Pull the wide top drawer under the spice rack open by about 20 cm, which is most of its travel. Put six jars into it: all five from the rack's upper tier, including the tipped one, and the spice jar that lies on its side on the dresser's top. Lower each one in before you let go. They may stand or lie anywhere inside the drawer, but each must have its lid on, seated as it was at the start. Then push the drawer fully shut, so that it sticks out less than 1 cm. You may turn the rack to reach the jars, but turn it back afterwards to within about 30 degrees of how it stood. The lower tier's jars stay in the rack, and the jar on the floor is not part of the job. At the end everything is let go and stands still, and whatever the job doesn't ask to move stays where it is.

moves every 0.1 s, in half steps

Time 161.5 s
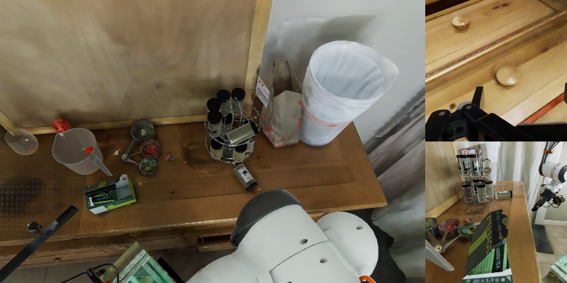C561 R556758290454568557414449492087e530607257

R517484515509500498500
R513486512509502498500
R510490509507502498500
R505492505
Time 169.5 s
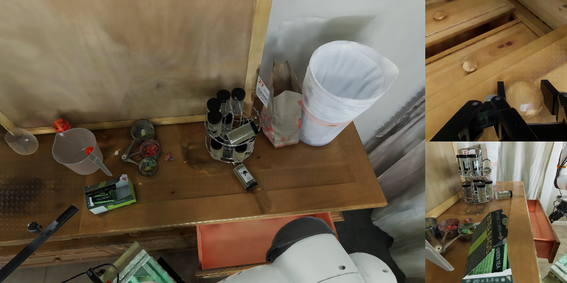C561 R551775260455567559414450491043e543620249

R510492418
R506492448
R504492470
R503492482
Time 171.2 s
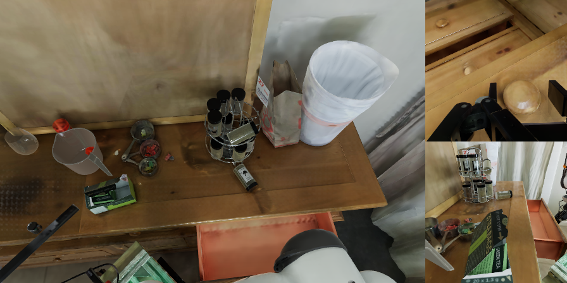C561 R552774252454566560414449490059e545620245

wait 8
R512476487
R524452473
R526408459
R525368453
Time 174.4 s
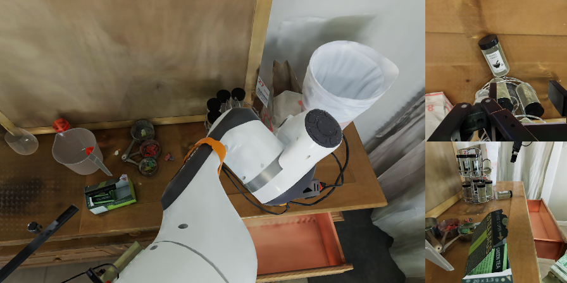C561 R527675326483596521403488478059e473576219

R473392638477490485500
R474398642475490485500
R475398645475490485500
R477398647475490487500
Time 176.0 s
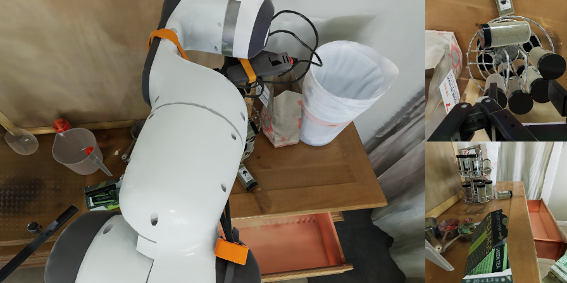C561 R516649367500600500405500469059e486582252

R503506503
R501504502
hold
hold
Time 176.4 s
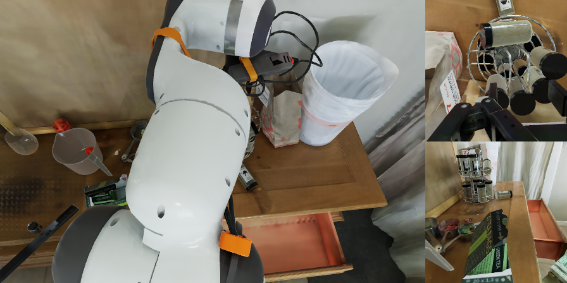C561 R517650368500600499405499469059e486582253

R499496498
R499498498
R499500496
R499500496
R499500496
R499500496
R499500496
R497520495
R497540495501502498500
R498554493
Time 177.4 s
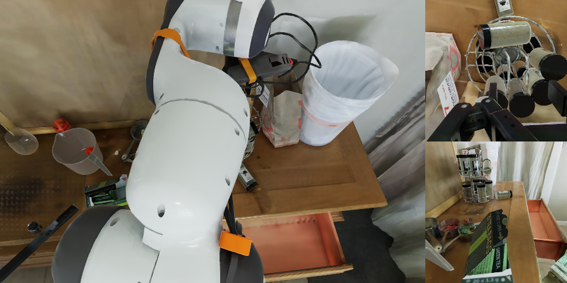C561 R516652368500600498405499469059e486582253

R499562498
R499560498
R501556498
R500538500504502499475
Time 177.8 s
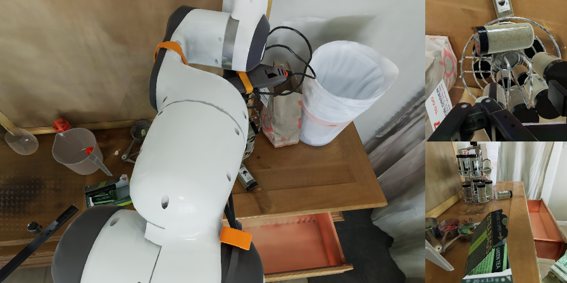C561 R516660367500600497405499469058e486582253

R502522501506502500475
R503510503506502500478
R503504503506500500488
R503502503506500500500
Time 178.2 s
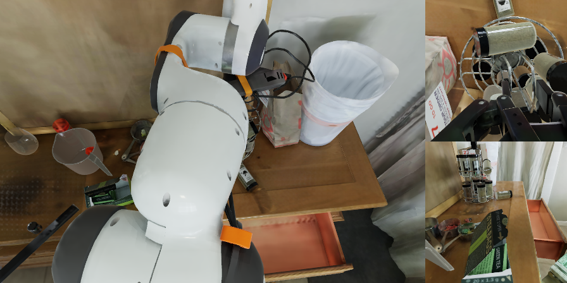C561 R516662367500600498405499470033e486582253

hold
hold
hold
hold
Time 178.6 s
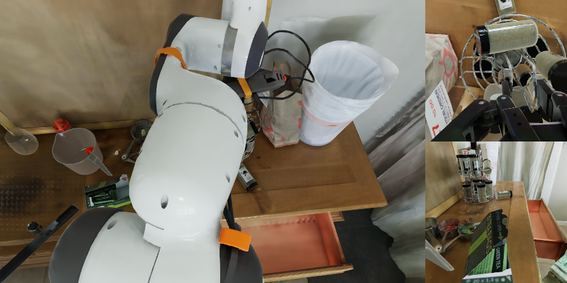C561 R516662367500600499405500470033e486582252

hold
hold
hold
hold
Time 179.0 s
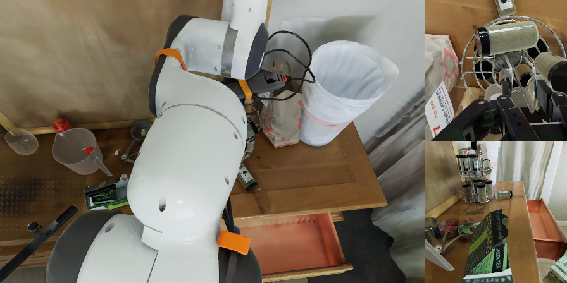C561 R516662367500600500405500470033e486582252

hold
hold
hold
hold
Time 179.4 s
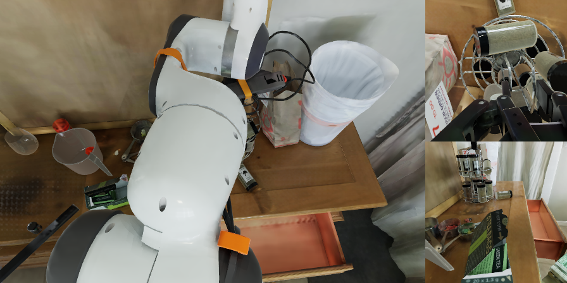C561 R516662367500600500405500470033e486582252

hold
R499502502500524500500
R499502502500548500500
R500502500498568499500
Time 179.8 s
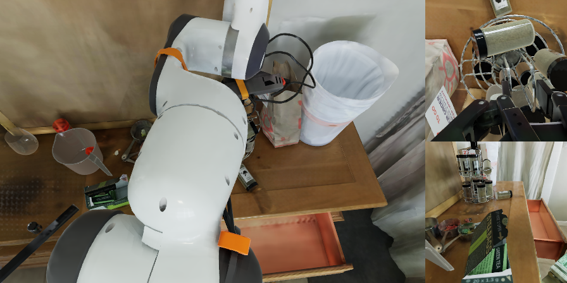C561 R516662367500600500402500481033e486582252

R500502500498578499500
R498502501498582499500
R498502501498584499500
R499502502498562499500
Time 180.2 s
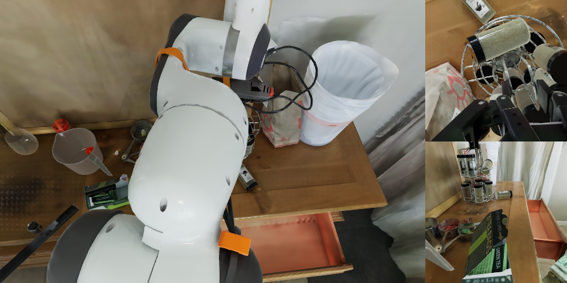C561 R516662367499600501401499515034e486582252

R499502502498538499500
R502502501499520498500
R502502501499512498500
R502502501499510498521
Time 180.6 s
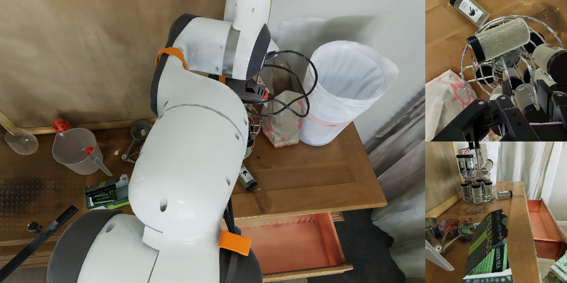C561 R516662367499600501404499529035e486582252

R502502501499508498521
R502502501499506498519
R499502502499502498509
hold
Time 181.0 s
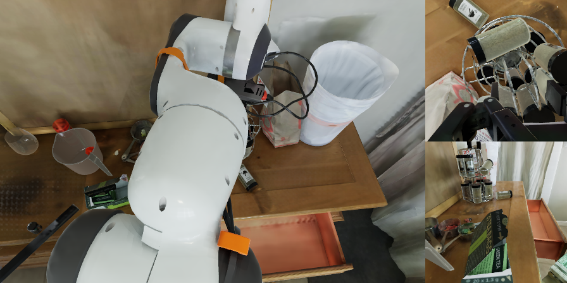C561 R516662367499600501405499532055e486582252

hold
hold
R504500501
R504500499
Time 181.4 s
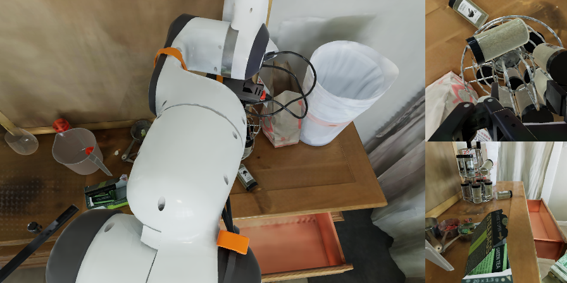C561 R516662367500600500405500531055e486582252

R504500501
hold
hold
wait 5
R500472500
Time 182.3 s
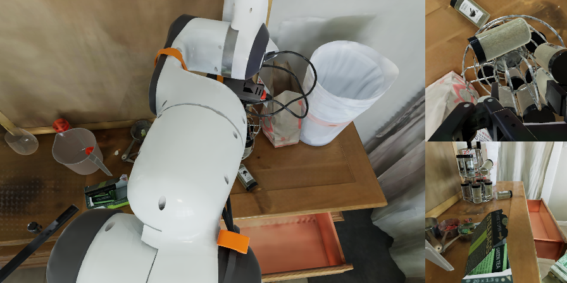C561 R516662367500600500405500531055e486582252

R500446500499502502500
R510430486500522508504
R518426474500542515500
R525450461502558523500
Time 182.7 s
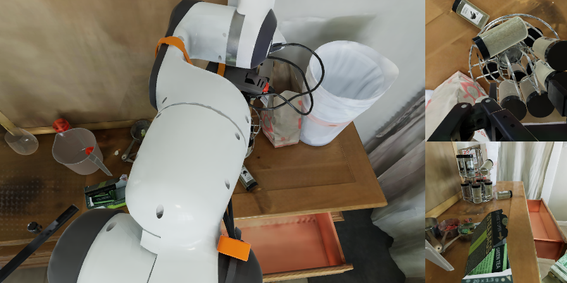C561 R518654366499600501410498543059e486582251

R528476452503566528500
R527500447504570530500
R522516444504572530500
R518526441504574530500
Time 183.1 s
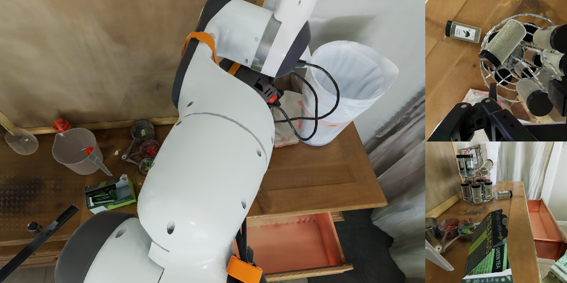C561 R525653361487599504431488571059e488581248

R516528442507576529500
R517528445509576527500
R517528445509576527500
R515526444510574525500
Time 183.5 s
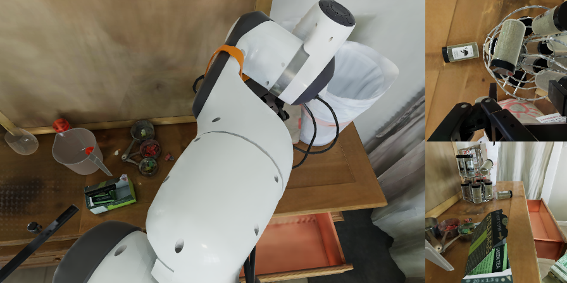C561 R530657356478597511460481589059e488580244

R515526444510574525500
R504516455507552519500
R494508467508532510500
R487500480507518506500
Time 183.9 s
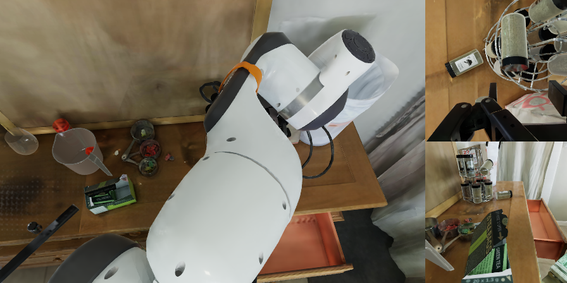C561 R534661350474595519488477597059e486578239

R482496489507510504500
R484496491507508504500
R486496492505506504500
R488498491504504501500
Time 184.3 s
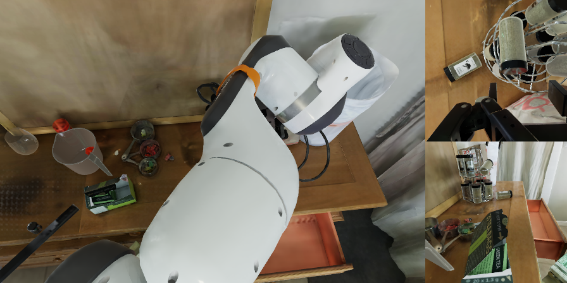C561 R532661350473594522491475596059e485578237

R494498492
R497500495
hold
hold
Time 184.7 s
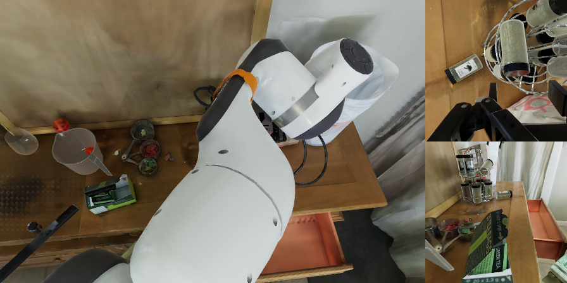C561 R532661349474594523492474596059e484577236

R501502504
R501500504
R501500504
R503500503
R503500503
R503500503
R503500503
R503500503
R496524514
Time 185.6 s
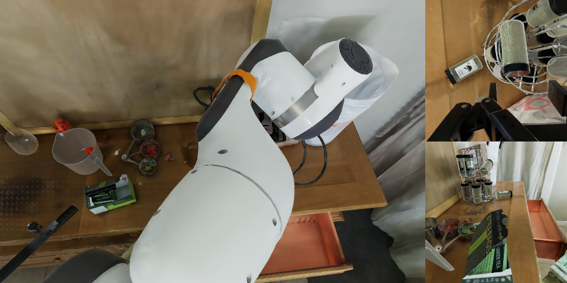C561 R531661349474594523492474596059e484577236

R492546523
R486568527
R481580526
R477582523
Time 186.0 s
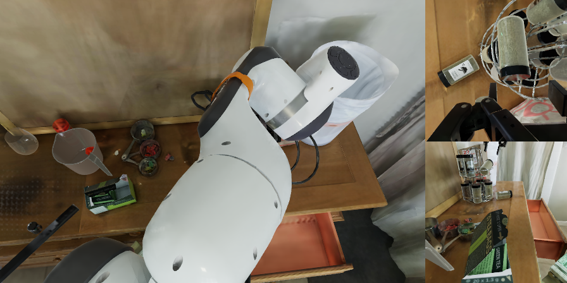C561 R530669352474594523492475596059e486578239

R476576518
R476562512
R477552508
R482532504502496501460
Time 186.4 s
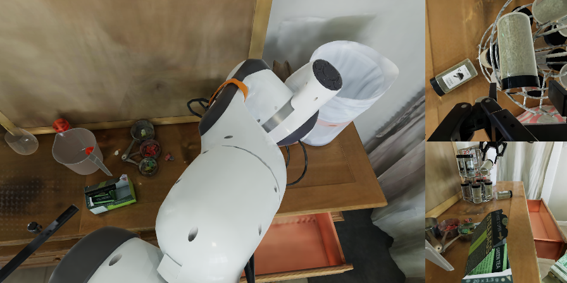C561 R528678354474594522493475597058e487579242

R487518501502496501460
R492508500502496501460
R494504500502496501460
R494504500502496501460
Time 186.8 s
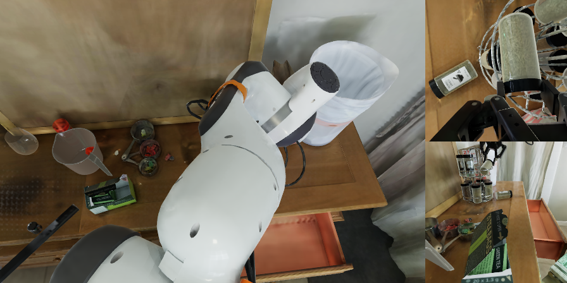C561 R527680355473594522493475597044e487579243

R494504500502496501460
R494504500502496501460
R494504500
R494504500
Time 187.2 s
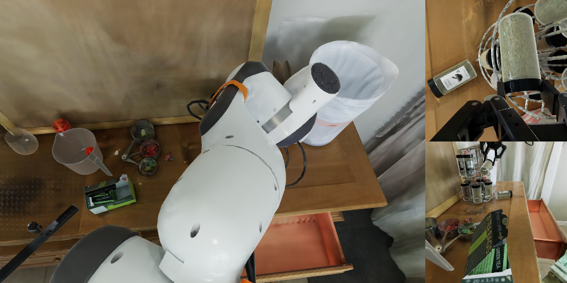C561 R527680355473594523492474596044e487579243

R494504500
R494504500
R493496496
R492490492
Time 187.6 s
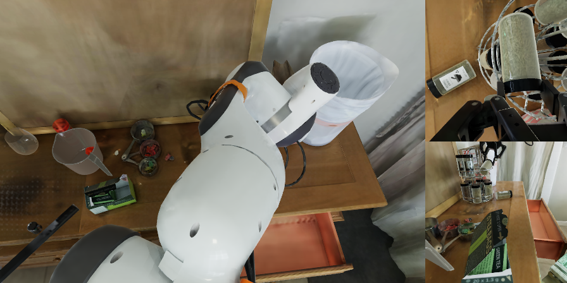C561 R527679355473593523491474596044e487579243

R494478490
R495464488
R495446488
R497430487
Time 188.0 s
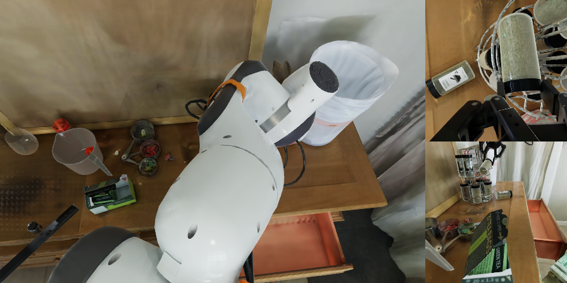C561 R526678355473593523491473596044e487579242

R497414487
R499406487
R506424487
R509448488496506501490
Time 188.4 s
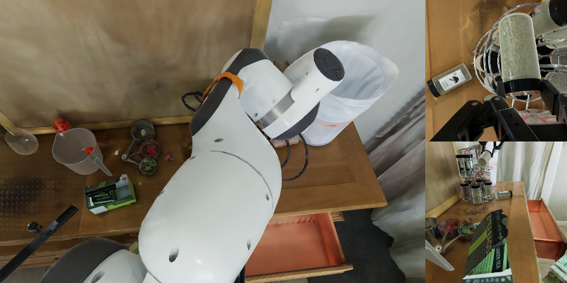C561 R525669355472593525489472595044e485578239

R512468487494506500490
R514480487494506500490
R514482487494506500490
R514482487494506500490
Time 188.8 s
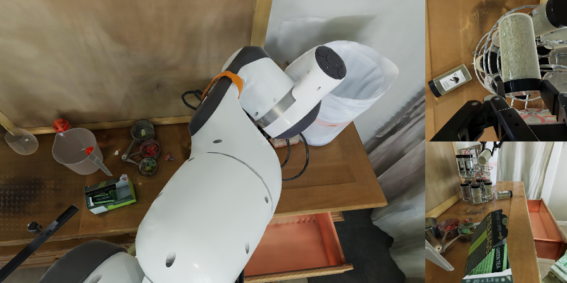C561 R525668355472593524490472595044e485578239

R513482489494504498490
R513486491
R508490492
R505496495
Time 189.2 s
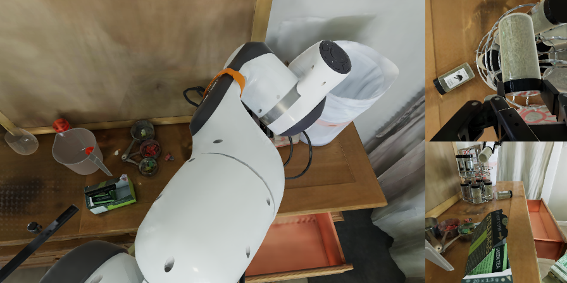C561 R526666354473593523491474596044e485578238

R503500497
hold
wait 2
R498502501
R498502501
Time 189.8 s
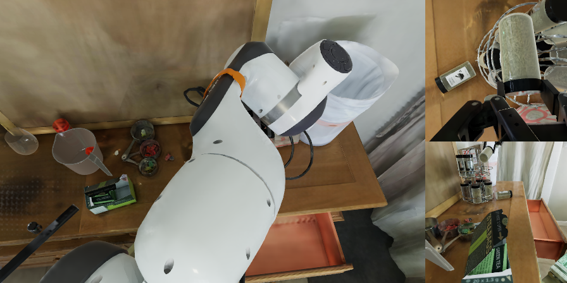C561 R526665354473594523491474596044e485578238

hold
hold
hold
hold
R503508468499500502490
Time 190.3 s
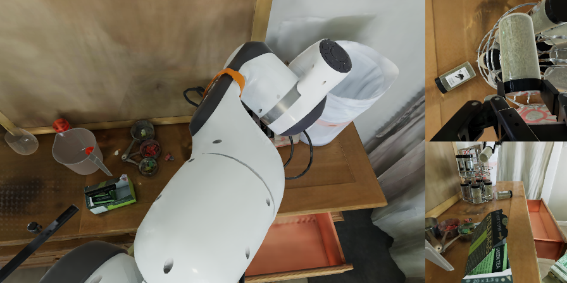C561 R526665353473594523491474596044e484578238

R503514436499498504490
R506530388496498507490
R504540348498494508490
R504556327499494510490
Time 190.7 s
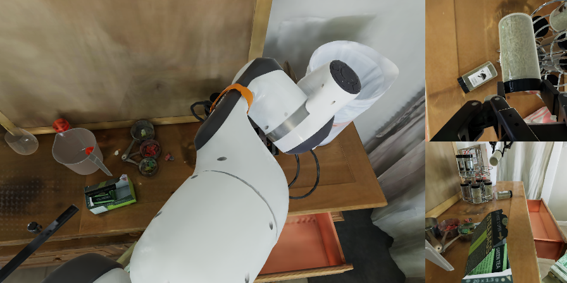C561 R529671339470594518492478597044e482577233

R500568318499494510490
R494586324501494511490
R489598333501492511490
R490614348501492511490
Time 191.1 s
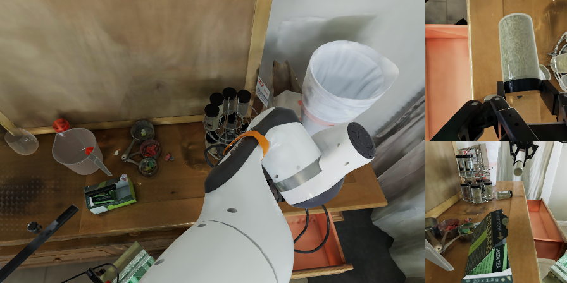C561 R530684313464592514491482598044e478576225

R494626362502492509490
R499640375502494507490
R502648385503494505490
R506660400501494504490
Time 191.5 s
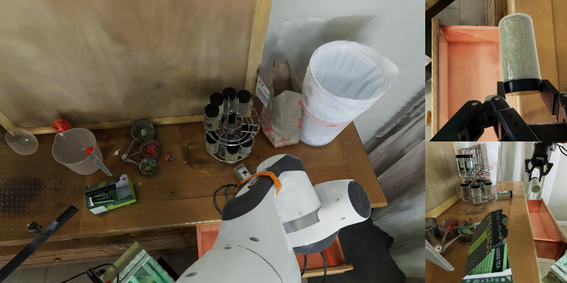C561 R529704293459590512490482598044e481576225

R509670413501494504490
R510680434501494504490
R509688451501496504490
R510692472
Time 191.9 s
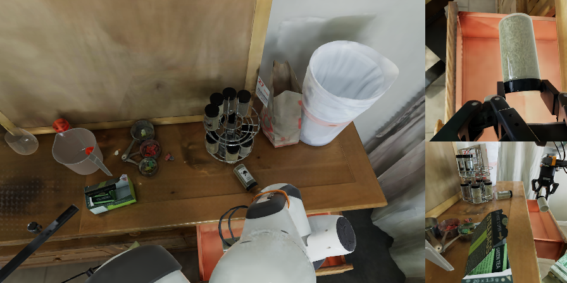C561 R529728282456589510488483598044e493579235

R511698482499498504490
R511694497
R515690512
R517672521
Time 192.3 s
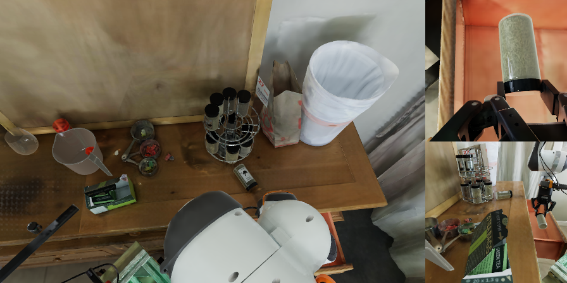C561 R528753281454588509488484598044e510590252

R518654524
R519626520
R519604515
R520580512
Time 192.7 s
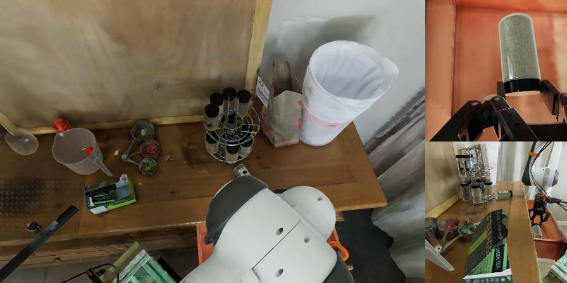C561 R527769283453588508487484598044e522603262

R519564507504500495490
R517550505504500495490
R516540502504500495490
R515532498502500494490
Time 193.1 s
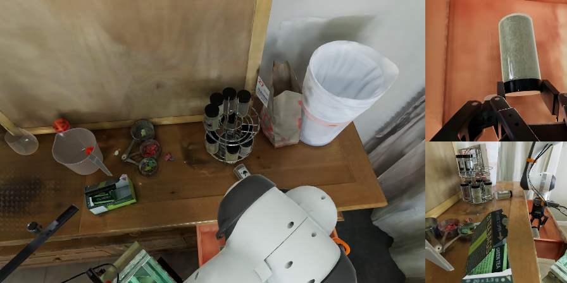C561 R528776285452587509487483598044e526609265

R515528498502500494490
R514522495502502492490
R514518495502502492490
R512516493502500494515
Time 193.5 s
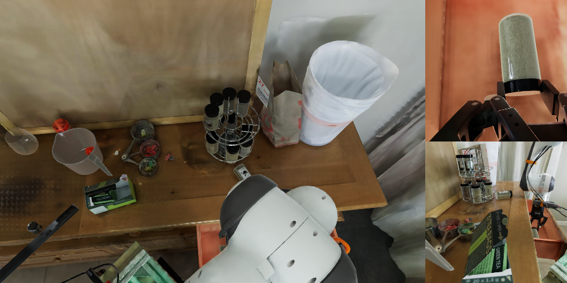C561 R528777286452587509487483598044e527610266

R513514491502500494515
R513514491502500494515
R511514491502500494509
R508512492
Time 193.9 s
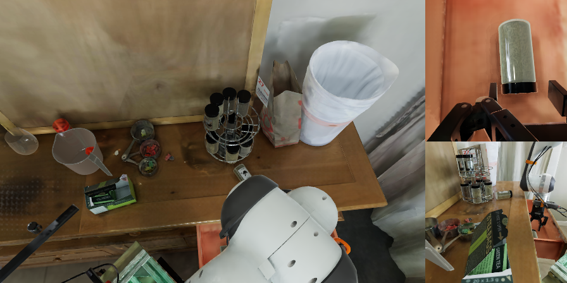C561 R529778285453588510487482598059e527610265

R506510493
R503506497
hold
hold
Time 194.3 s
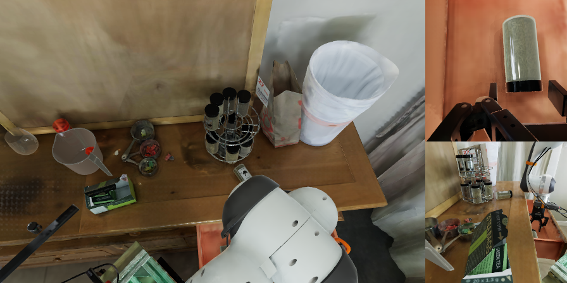C561 R530779284455589510487482598059e527611265

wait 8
R499468496
R500438492
R500390484
R497348474
R490318468
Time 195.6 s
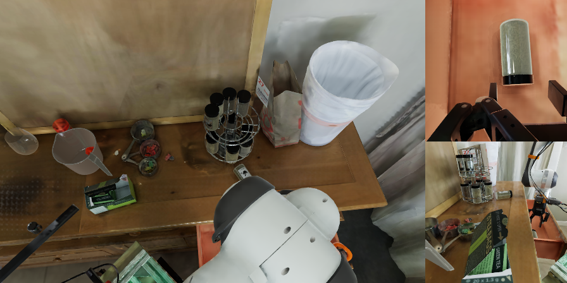C561 R532769284456589511486481597059e522603261

R484304467
R478300467498496501500
R475300470498492499500
R473304484504476495513
